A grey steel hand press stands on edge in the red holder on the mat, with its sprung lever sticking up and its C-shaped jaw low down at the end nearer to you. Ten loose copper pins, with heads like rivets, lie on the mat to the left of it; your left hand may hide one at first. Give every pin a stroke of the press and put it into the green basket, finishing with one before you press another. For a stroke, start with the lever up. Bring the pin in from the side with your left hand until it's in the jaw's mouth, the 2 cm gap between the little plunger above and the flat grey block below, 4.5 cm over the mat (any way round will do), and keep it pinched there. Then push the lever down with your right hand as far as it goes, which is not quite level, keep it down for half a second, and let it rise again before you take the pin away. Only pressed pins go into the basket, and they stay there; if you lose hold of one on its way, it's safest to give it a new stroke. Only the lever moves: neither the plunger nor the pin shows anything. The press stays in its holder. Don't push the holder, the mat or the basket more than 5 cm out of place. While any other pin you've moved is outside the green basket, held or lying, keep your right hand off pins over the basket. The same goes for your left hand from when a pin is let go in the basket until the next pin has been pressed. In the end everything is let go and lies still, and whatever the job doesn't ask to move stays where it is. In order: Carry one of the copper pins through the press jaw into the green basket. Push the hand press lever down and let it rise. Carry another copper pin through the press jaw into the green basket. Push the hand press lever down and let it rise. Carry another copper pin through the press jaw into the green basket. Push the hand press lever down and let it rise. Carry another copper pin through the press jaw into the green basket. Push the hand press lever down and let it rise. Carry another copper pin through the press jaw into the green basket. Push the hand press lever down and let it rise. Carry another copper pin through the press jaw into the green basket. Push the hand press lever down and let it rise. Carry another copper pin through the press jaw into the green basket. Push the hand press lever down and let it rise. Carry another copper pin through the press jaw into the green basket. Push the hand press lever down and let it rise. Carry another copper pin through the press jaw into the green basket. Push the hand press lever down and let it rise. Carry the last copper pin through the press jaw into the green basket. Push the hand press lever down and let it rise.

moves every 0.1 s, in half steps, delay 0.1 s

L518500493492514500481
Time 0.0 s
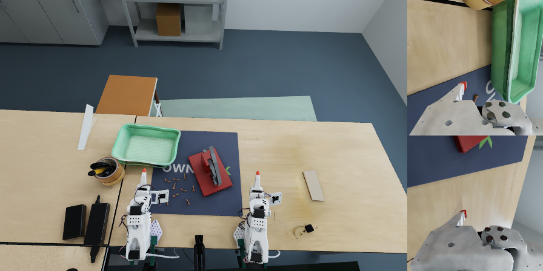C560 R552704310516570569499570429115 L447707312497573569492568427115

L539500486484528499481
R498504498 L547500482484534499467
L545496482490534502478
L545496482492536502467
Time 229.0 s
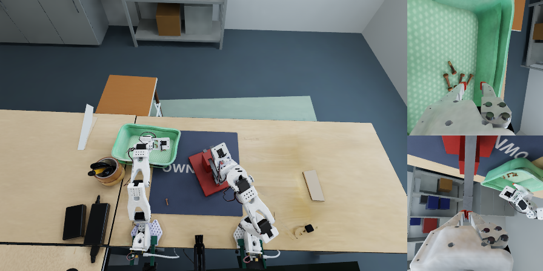C560 R511670323459552575587498549000 L443704363496578562499562422020

L500476498
L500476498
L500474496
L500478498
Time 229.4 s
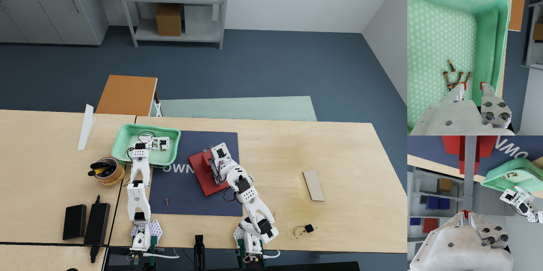C560 R511670323459552575587498549000 L443701362496579562499562421020

L500484500
L500490500
L500492500
L500492500
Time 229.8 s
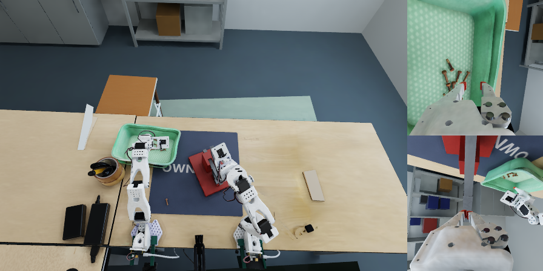C560 R511670323459552575587498549000 L443699362496578562499562422020

L500492500
L500494500
hold
hold
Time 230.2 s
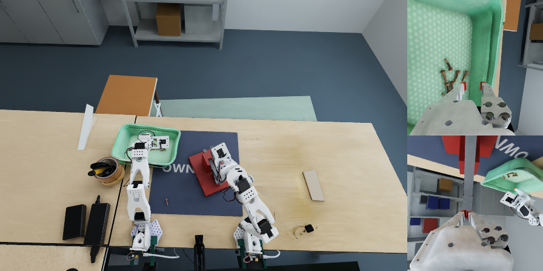C560 R511670323459552575587498549000 L444698362495577563499563423020

hold
hold
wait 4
L511498486502502500500
L519496473504506500500
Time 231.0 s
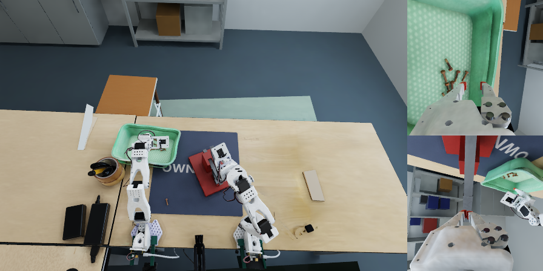C560 R511670323459552575587498549000 L443698361495577564499564423020

L524498453500510502500
L527502441494512502500
L527502435490516506500
L527506433486520507500
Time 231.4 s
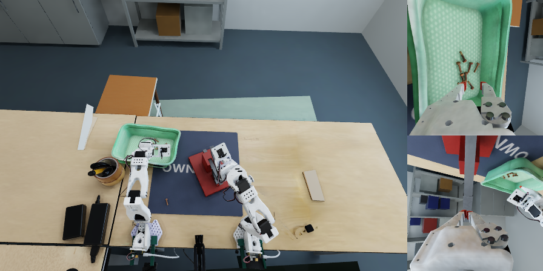C560 R511670323459552575587498549000 L447698351498578563494562422020

L527506431484520507500
L518506457490512504500
L518506459492514504500
L525508441488522507500
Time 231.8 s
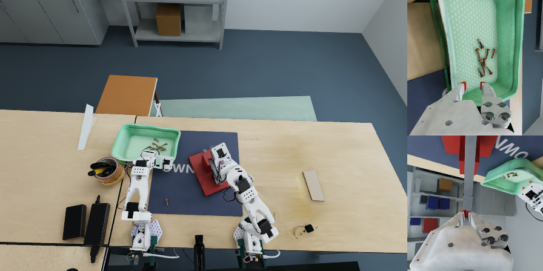C560 R511670323459552575587498549000 L451698341501582557484556419020

L527504437488524507500
L523508439488524507500
L525512433488528507500
L518510451490522506500
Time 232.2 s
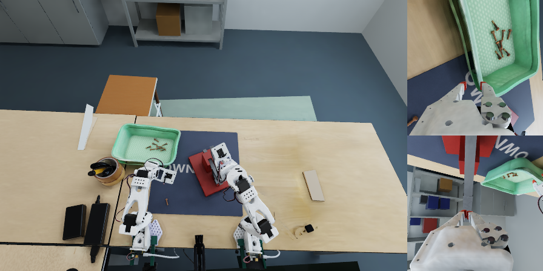C560 R511670323459552575587498549000 L456699327505587548466547419020

L518512457490524508500
L520514449486530509500
L518516451483534511500
L516518459483534511500
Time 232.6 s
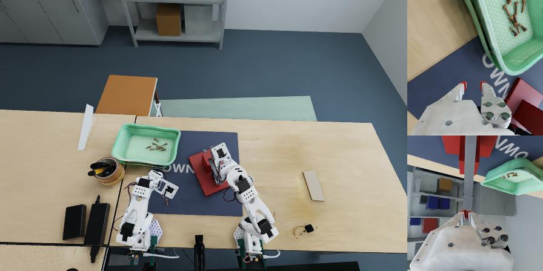C560 R511670323459552575587498549000 L459702318508591541451539422020

L516520463483534511500
L514520465481534511500
L512522467481534513500
L512524469481532513500
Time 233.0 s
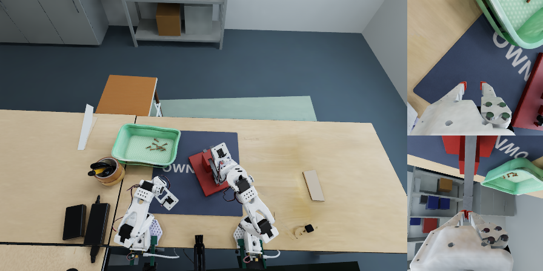C560 R511670323459552575587498549000 L463706310509596526428524435020

L509524470479532513500
L507524472479532513500
L507524476479532513500
L507522476479532513500
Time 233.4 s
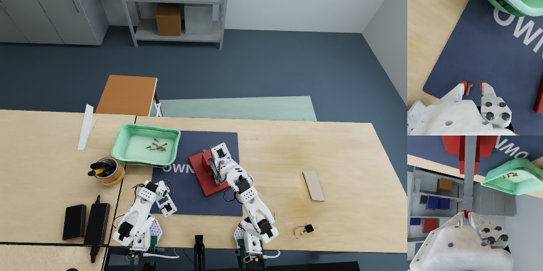C560 R511670323459552575587498549000 L465710305506599514413512452020

L507522480479530513500
L507524484481530511500
L506524492490520508500
L504520496496508504500
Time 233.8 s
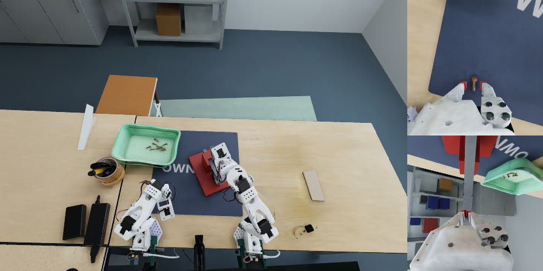C560 R511670323459552575587498549000 L466714301500600502405500469020

L500518496496504504500
L500512496
L500514498
L500516498
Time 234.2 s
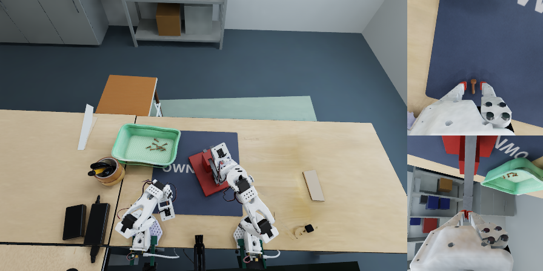C560 R511670323459552575587498549000 L466716301499600500404499472020

L500518496
L500514498
L500508496
L500506496
